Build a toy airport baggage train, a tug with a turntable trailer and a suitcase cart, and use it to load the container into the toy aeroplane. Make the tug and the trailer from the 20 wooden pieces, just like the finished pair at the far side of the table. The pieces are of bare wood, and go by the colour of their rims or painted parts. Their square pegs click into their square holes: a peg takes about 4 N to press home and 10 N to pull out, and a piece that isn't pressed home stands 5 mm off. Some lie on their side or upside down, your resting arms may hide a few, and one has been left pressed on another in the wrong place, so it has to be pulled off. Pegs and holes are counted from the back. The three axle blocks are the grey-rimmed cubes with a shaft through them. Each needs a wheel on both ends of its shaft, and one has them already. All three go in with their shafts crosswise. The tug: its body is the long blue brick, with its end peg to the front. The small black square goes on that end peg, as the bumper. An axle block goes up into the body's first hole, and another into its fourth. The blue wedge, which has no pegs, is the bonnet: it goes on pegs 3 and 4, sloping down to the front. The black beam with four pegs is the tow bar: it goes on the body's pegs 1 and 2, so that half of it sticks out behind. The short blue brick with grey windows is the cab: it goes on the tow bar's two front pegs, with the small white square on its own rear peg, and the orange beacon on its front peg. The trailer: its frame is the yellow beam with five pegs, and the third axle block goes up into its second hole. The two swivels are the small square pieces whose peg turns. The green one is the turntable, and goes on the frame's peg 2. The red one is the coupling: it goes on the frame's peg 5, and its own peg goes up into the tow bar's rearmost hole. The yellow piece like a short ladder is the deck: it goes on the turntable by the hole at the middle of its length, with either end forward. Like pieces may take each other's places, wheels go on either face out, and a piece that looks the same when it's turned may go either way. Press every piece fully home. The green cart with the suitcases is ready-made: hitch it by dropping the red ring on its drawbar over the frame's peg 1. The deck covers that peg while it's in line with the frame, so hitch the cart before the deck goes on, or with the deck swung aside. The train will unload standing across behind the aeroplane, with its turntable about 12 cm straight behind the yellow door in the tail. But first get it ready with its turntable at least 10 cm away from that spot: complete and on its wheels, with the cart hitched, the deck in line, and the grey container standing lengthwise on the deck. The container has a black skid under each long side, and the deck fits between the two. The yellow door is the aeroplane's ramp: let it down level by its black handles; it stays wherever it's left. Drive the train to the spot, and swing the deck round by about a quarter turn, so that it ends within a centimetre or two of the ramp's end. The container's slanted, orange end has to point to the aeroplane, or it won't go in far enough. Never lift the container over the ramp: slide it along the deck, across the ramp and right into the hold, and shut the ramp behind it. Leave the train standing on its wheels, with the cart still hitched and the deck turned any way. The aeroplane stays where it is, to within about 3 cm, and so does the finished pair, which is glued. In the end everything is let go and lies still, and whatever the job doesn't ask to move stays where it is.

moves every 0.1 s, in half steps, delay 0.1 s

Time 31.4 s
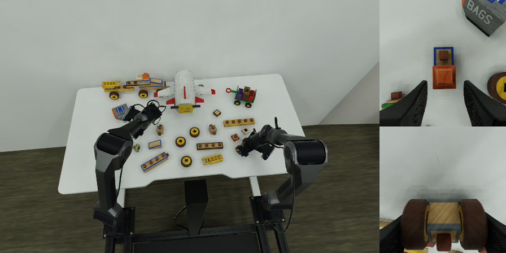C561 R564748362477594523432501427076 L435735382453586520535497593043

R506506506
R508504504
R508504502
R507504500
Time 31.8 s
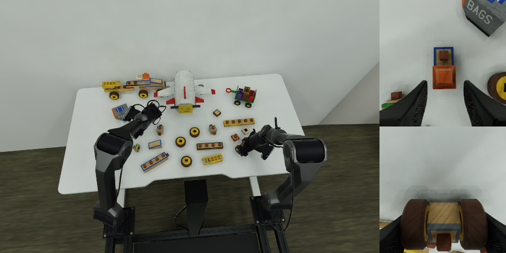C561 R564748363476594524432501427076 L435735382453586520535497593043

R507504500
R507504500
R507504500
R507502500
R503502501500500500514 L506484498498510497500
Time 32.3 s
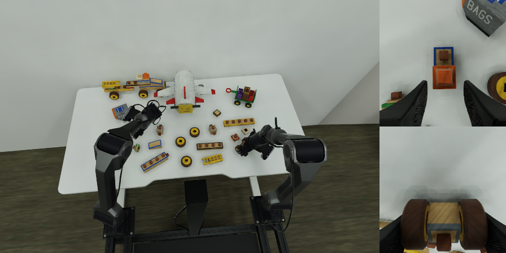C561 R564748363476594524432501427076 L435735382453586520535497593043

R499502498500500500514 L514468496497520495500
R506478494500502500511 L526466495493534493506
R509450489 L534476494489542491506
R508454490 L540488495488546489500
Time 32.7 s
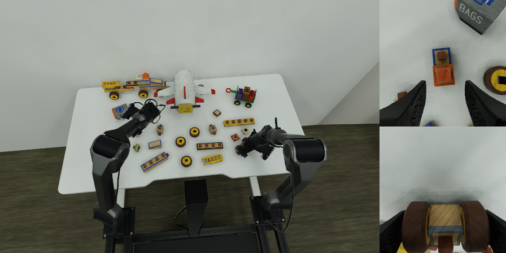C561 R565748363477594524431502428088 L436730382458588523546499589047

R503470491 L544496495488548489500
R499482498 L547500495488550489500
R498484501 L547502495489552491500
R498486501 L547502498492552491500
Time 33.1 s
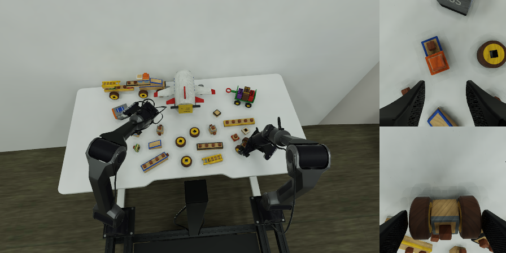C561 R566745361477594524430501429088 L441729380468591526567502574048

R497486502 L548502500494552492500
R497488502 L548504500494552492500
R498492504 L549504501496552491500
R498494504 L549506501497552492500
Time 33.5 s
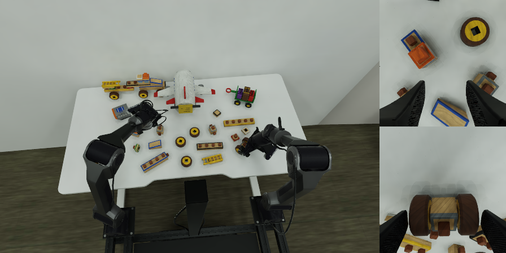C561 R566743361477594524431501428088 L447729380480594529585503552048

L550506503500552493500
L550508503503552493500
L549508506503550493500
L547512510504550495500
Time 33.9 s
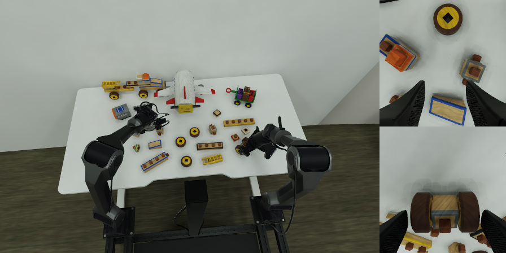C561 R566743362477594524431501428088 L453731379492595532597501523048

L545514511506548494500
L534512508504534495500
L525516510504524495500
L519520511502514496500
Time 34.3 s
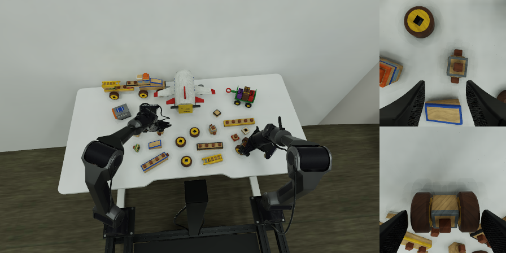C561 R566743362477594525431501428088 L457732380500594534600499503048

L518524512502512496500
L515526509501510497500
L515526509501510497500
L514524510501510497500
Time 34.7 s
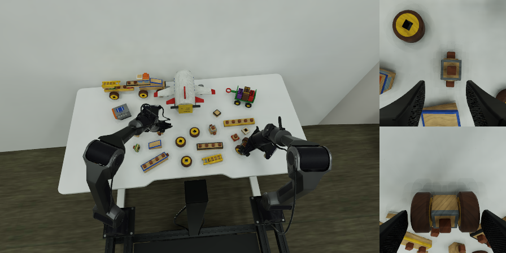C561 R566743362477594525431501428088 L459734381503594535600498496048

L513522508501508497500
L511518505
L508514504
L508512504
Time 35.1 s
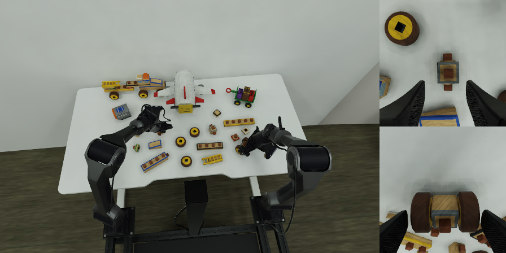C561 R566743362477594525431501428088 L460736382505594535600498492048

L507510503
L507510503
L507508503
L507506503
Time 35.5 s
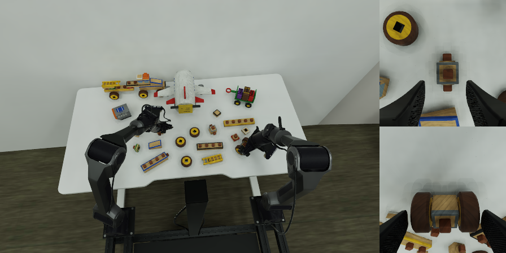C561 R566743362477594525431501428088 L461737382505594535600498491048

L504504502
hold
hold
hold
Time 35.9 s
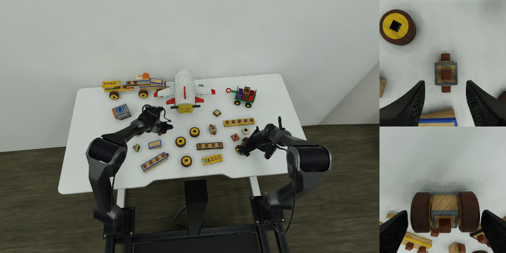C561 R566743362477594525431501428088 L461738382506594535600497492048

hold
L503512508
L503524512
L504530517
L502520513
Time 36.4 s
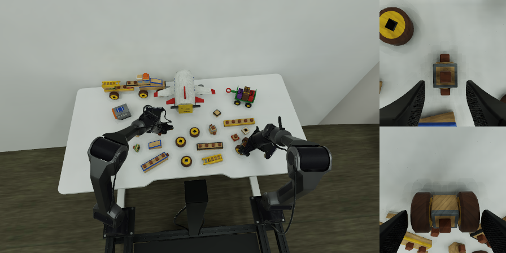C561 R566743362477594525431501428088 L462741383506594534600497491048

L502514513
L500510514
L500512514
L499512513
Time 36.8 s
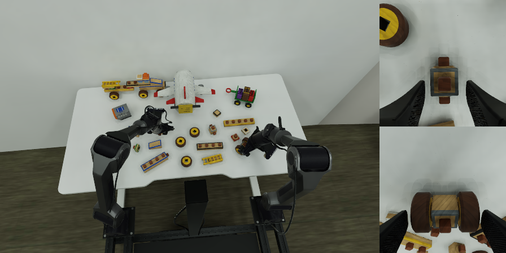C561 R566743362477594525431501428088 L462744384506594534600496491048

L499512513
L499512513
L499506510
L499500510
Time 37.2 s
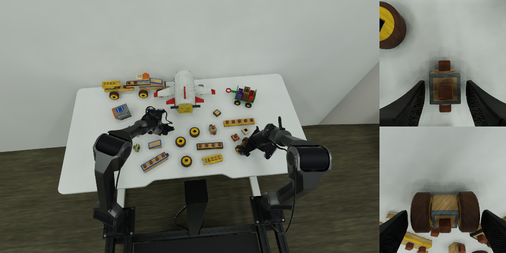C561 R566743362477594525431501428088 L462747385506594534600496491048

L500496507
L500496507
L499496506
L499496506504500502460
L499496506503500501460
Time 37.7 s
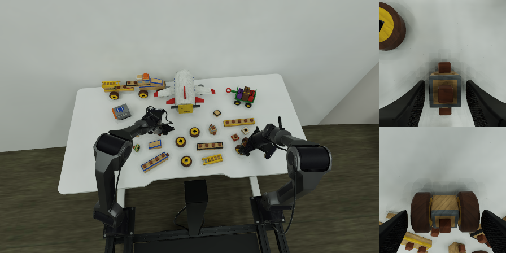C561 R566743362477594525431501428088 L462747385506594534600497491041

L499498503501500502466
L500498500500500500470
L500498500500500500470
L500500500500500500470
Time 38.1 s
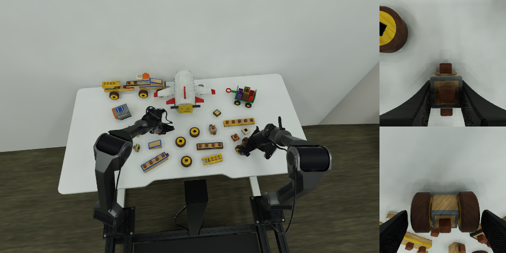C561 R566743362477594525431501428088 L462747386506594535600497492031

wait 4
L493476497500498500490
L488452493500496500490
L468458485500488500490
L455472482502482499490
L450492478500480500490
L464502478498486501490
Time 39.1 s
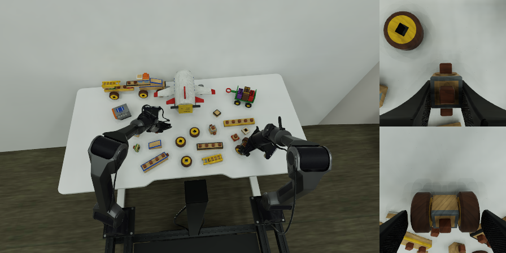C561 R566743362477594525431501428088 L456742384503593536600497500031

L476506485500490500490
L482508488500492500490
L483510489500494500490
L485510491500494500490
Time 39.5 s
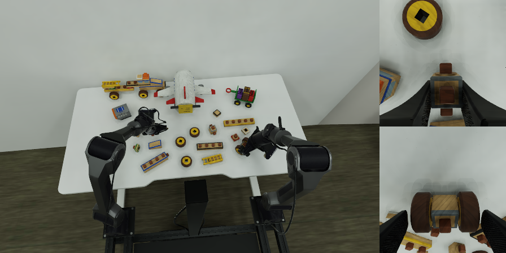C561 R566743362477594525431501428088 L453743383501594535600497504031

L490512492
L494514494
L497518495
L498522494
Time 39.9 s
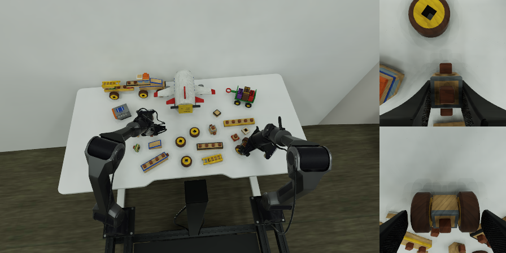C561 R566743362477594525431501428088 L451745383500593536600497507031

L499520491
L499516491
L497510492
L497508492
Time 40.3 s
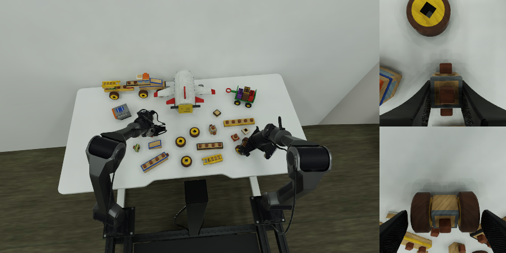C561 R566743362477594525431501428088 L451746383500593536600497507031

L497508492
L497508492
L498506494
L499504496
hold
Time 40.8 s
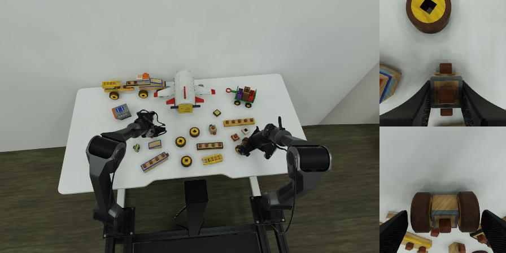C561 R566743362477594525431501428088 L451747382500593536600497507031

hold
hold
L501500502500500500514
L501498502500500500513
L502476492500500500510
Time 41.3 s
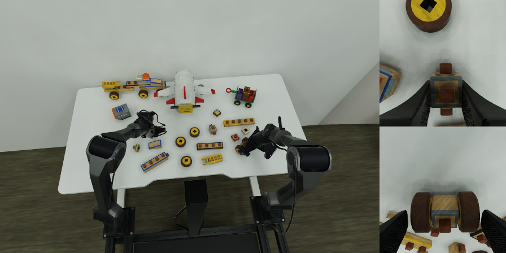C561 R566743362477594525431501428088 L451747382500594535600498507042

L505454482
L496430486497498502500
L491416494491496504500
L490434499478496503507
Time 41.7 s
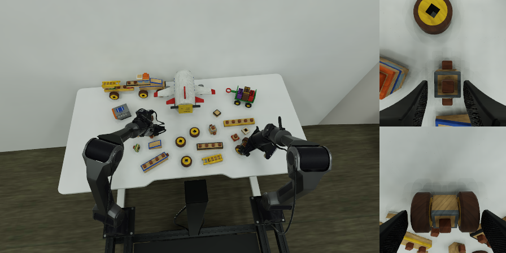C561 R566743362477594525431501428088 L450741381499594535600498508042

L493452504468496499507
L499480498462500497500
L504500492458502494500
L509512489462504494500
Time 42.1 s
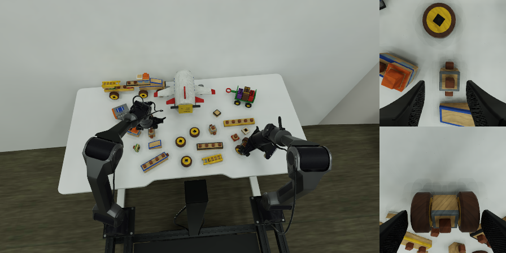C561 R566743362477594525431501428088 L450734383498598521600500510049

L511514488468506492500
L511512491474506493500
L509506492484504494500
L507500493489502495500
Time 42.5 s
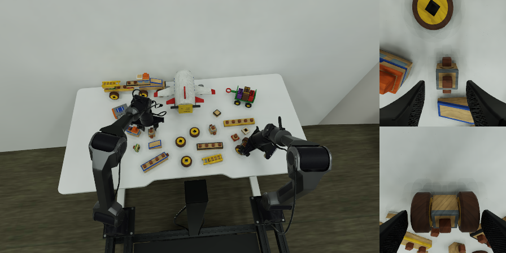C561 R566743362477594525431501428088 L451737383501600505600498508049

L506496494495502496500
L505494497
L505494497
L505494497
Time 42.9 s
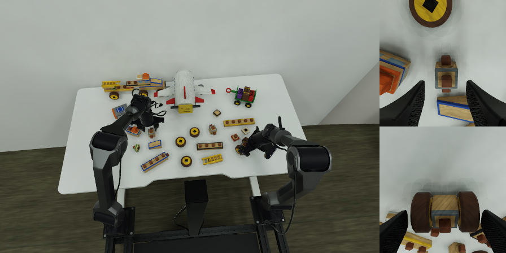C561 R566743362477594525431501428088 L451737382502600503600497507049

L503496498
L502496499
hold
hold
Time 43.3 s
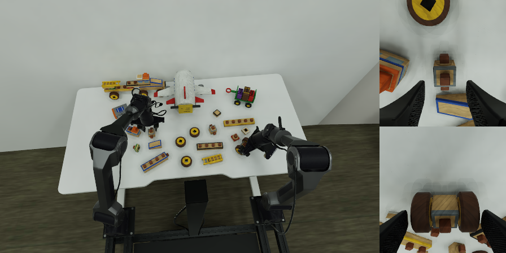C561 R566743362477594525431501428088 L451737382503600502600497507049

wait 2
L499518503
L499532503
L501538504
L499532503
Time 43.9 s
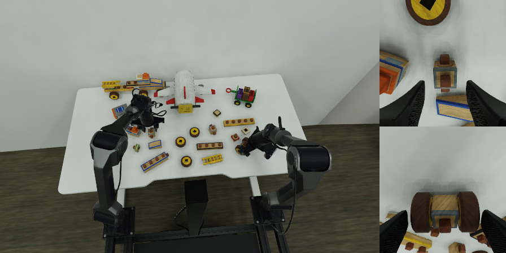C561 R566743362477594525431501428088 L451739382503600501600497507049

L499530503
L498526501
L500526500
L500526500
